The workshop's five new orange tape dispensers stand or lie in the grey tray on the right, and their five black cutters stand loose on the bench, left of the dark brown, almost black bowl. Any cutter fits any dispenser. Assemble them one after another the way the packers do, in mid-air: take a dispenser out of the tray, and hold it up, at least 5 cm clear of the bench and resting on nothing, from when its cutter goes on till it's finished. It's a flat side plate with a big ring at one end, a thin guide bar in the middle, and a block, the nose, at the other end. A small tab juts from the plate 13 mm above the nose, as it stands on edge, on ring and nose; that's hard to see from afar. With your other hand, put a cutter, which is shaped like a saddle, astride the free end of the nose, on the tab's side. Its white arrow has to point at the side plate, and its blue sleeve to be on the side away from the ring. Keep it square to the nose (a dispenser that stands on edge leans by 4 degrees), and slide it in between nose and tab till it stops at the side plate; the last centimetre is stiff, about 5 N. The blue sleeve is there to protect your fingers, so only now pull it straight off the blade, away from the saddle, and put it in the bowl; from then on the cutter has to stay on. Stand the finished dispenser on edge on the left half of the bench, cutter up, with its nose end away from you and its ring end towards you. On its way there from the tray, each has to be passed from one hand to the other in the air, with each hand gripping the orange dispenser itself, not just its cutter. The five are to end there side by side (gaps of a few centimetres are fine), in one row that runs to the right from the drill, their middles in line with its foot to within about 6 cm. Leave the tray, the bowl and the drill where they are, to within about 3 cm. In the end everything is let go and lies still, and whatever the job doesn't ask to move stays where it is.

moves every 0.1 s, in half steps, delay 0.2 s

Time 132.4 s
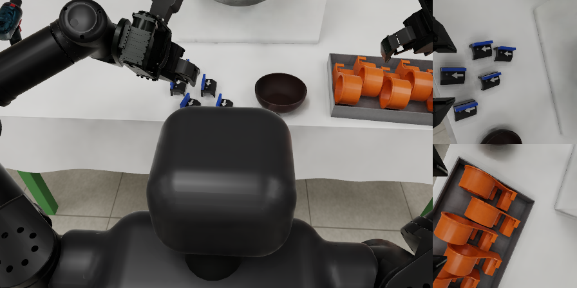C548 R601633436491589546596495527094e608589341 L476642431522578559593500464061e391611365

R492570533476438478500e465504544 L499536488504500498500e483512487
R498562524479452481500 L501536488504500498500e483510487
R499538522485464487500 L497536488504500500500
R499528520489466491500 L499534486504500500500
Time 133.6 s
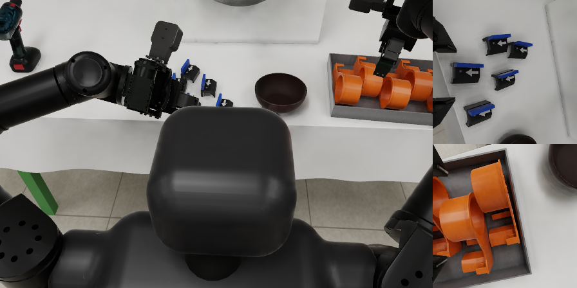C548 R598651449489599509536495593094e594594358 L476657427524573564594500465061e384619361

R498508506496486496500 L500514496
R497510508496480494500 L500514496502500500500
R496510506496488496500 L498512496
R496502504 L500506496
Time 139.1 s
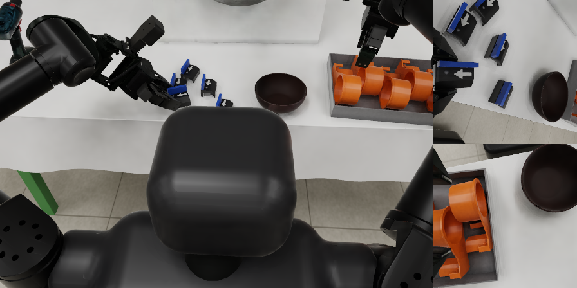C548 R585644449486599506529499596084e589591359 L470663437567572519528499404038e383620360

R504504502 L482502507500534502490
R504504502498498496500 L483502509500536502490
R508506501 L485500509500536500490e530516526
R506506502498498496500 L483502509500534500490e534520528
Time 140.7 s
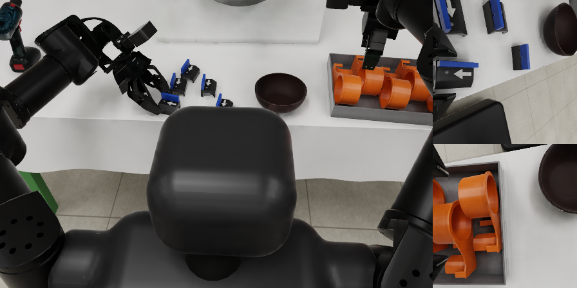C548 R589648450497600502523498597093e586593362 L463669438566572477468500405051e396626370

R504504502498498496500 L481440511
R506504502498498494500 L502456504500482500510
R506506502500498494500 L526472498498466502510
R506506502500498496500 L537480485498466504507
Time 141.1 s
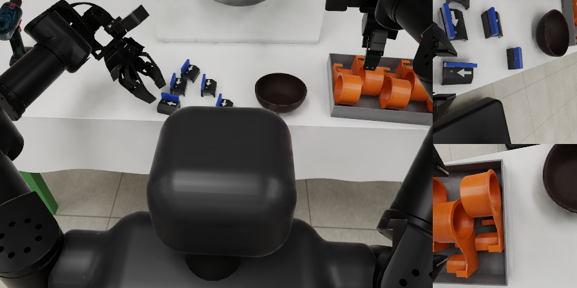C548 R590648450500600502522498598093e586593363 L459659440566572479471500404052e395622370

R506504502498496496500 L539480485500466504500
R508504501 L537480485500466504500
R506504502500498494500 L535480486498466502500
R506504502500498494500e488496505 L535484486498464502500
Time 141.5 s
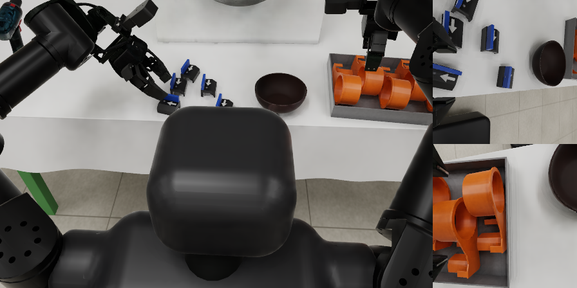C548 R592649451502600501520498598093e585594363 L466656439568573497498498400060e390619365

R504504502498498496500 L535486486498464504500
R506502504498498494500 L537486485498466504500
R506504502 L539486487500466502500
R506506502500498496500 L545492485500466502500
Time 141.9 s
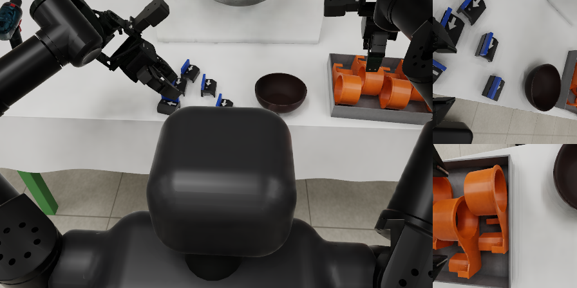C548 R593650451506600500519499598093e584594364 L473654437564575515527497404060e389617365

R508504501500498494500 L549496483498466502500
R506506502 L559500480496466502500
R504506502498498496500 L563506482496464502500
R506504502498498494500 L557512482496462502500
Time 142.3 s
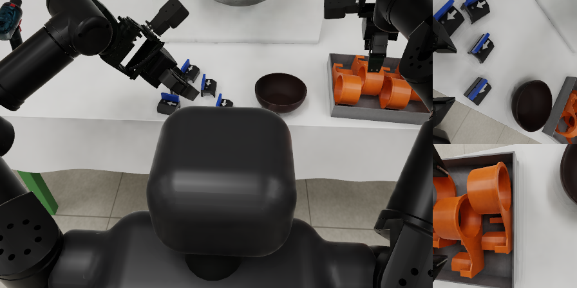C548 R594651451508600500518498598093e583594365 L482653435556577532552498414060e394618369

R506504502 L551518485496458502500
R506504502500498496500 L539522485496462504500
R506504502500498496500 L531522484496470506500
R506504502498496494500 L523514490498476504500
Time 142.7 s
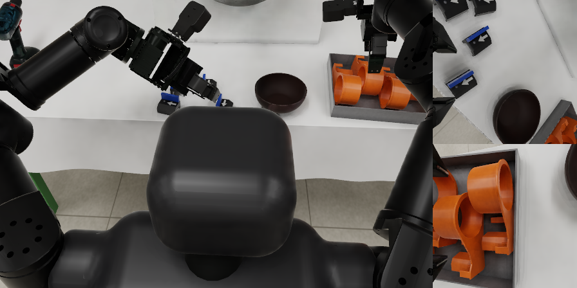C548 R595652452511599499516499599093e582595365 L492654433545577545574497432060e400620373

R506504502498496494500 L521512491498482502500
R506504502 L515510491498476502500
R506504502500498496500 L515510491496470502500
R504502500 L511510491496482502500
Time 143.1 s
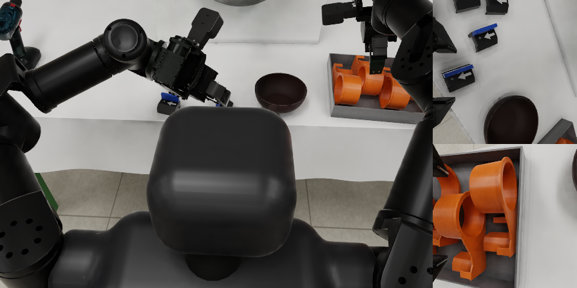C548 R596653452514599499514499599093e582596366 L496656431533579552585498448060e403621374

R502504500 L509510491498482502500
R504502502500498496500 L508508495498470504500
R504502502 L511510489496480502500
R504502502498500496500 L513510491498486502500e512472503
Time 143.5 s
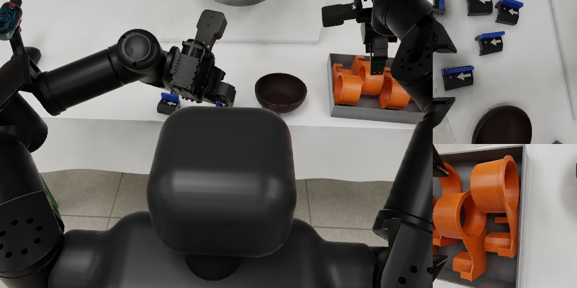C548 R597653452516599499513499599093e581596366 L498657431522580556594499466060e406621376

R506504504498498496500 L510508495498480502500e514464505
R504504502 L506502496500488504500
L502502496
Le500488498
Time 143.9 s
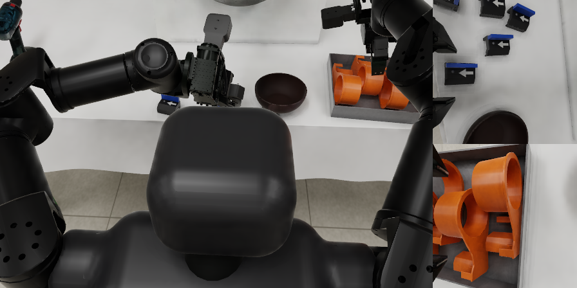C548 R598654453518598498512500599093e581597367 L500659430513581557598499479060e409618377

Le498488498
hold
hold
hold
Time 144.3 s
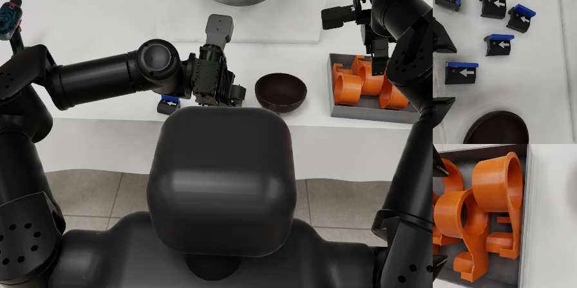C548 R598654453518598498512500599093e581597367 L500659430512581558598500479060e410617377

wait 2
R502522500 L503522514
R506546500502500498500 L506542528
R510558495 L504552532
R512552495 L504548530e512496505
R510538497 L503536522e510488503
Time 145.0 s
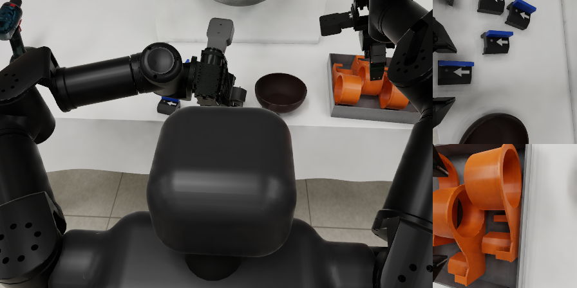C548 R598659453519598499512499599093e582598367 L501663433513581558598499479060e411618378

R508528497 L497522518
R504514498500500500460 L499510512502500502460
R504508498500500500460 L500504506500500500460
R502504500500500500460 L502504500500500500460
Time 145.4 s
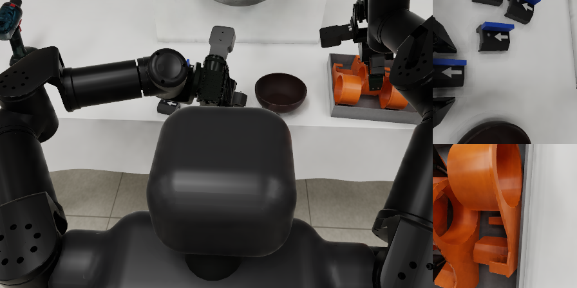C548 R600666453519598499512499599090e583600367 L501670437512581557598500479055e413617378

R502502500500500502460 L500504500500500500463e502484500
R502482500500500502460 L500478500500506500463e498468496
R502464500500500500460 L498454498500512502463
R502452502 L498460504502524500490
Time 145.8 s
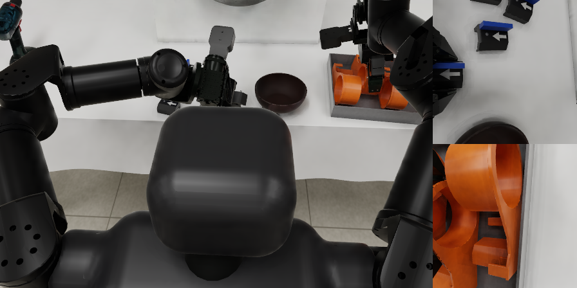C548 R600666452519598498511500599075e583600367 L502670437513581557598499478039e413616378

R498452502 L500480506502534500490
R498452502 L494494506500536502490
R496450504 L494494506502536500490
R492452503502504504490 L494494506502534500490
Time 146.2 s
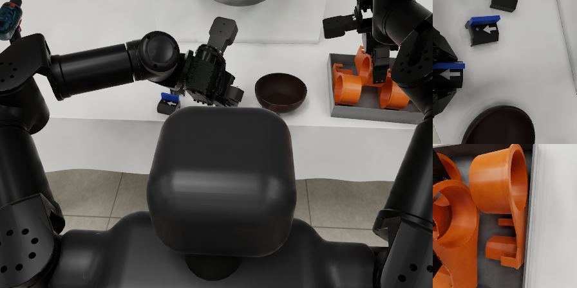C548 R600658452519598498511500599075e582598366 L502665436525581553591499458038e411611377

R486454503502506504490 L496496504500534500490
R474462502503510508490 L498494504500536500490
R464470500505512510490 L496494504502536500490
R458476501505514512490 L496494504502534500490e500508502
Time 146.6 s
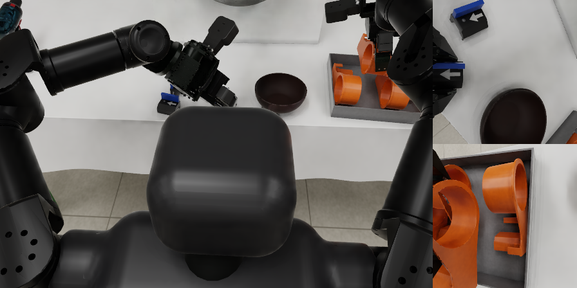C548 R598649452517598498515500599075e580596366 L502665436539581544576499435038e409609376

R454480499505516512490 L496496502500534500490e500510502
R452484499503516512490 L500498502500536500490
R454482499505516512490 L500498502500536500490
R454482499505516512490 L500498500500536500490
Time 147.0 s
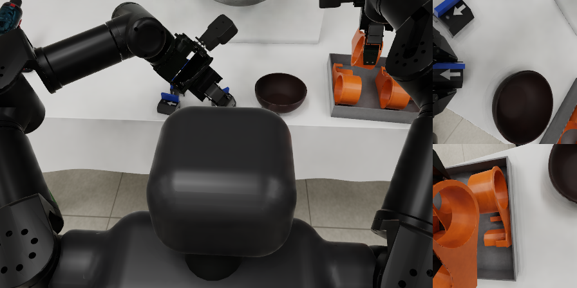C548 R590644452509600499526499596075e578592366 L502664436549581532555500417038e409609376

R454482499505514512490 L498498502502536500490
R452484499503514514490 L498500500502536500490
R452482499503516514490 L496502500500536502490
R454482499505518512490 L494502502500536502490
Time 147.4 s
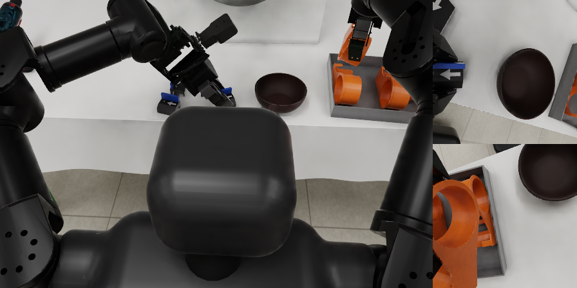C548 R581641451501600501538499592075e576590365 L502664436557581517529499404038e409608376

R454482499505516512490 L496502504502536500490
R452484497505514512490e496496498 L496502504502536500490
R452486499505516512490e496498500 L496504504500534502490
R452488499505516514490 L496502504500534502490e521518511
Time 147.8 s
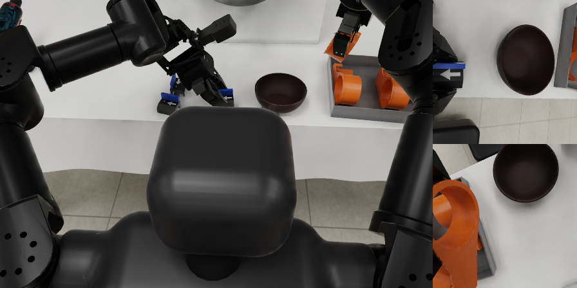C548 R572638451493600504550500587075e573588365 L502664435559580500501500400038e410608376

R454490499503516514490 L496502504502536500490e523524512
R450488497503516514490 L500504502500536498490
R452488499505518512490 L500504504500536500490
R452488499505516512490 L498504504500534500490
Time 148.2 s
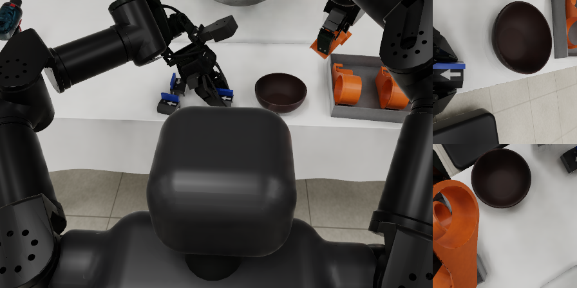C548 R563636450484598508560503580075e572587365 L501663434557581484473500404038e415611378

R450490497505516514490 L498504504500534500490
R450492497505516514490 L498524506500526500490
R450492497503516514490 L500540506500516500490
R450494497503516514490 L498538502498508500490
